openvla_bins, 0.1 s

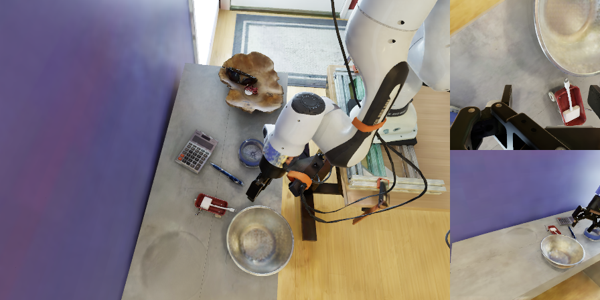R 100 120 849, -21 64 74, -61 50 -61, 83. Camera 937, 0 -46 -89

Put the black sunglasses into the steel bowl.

116 112 137 131 127 122 236
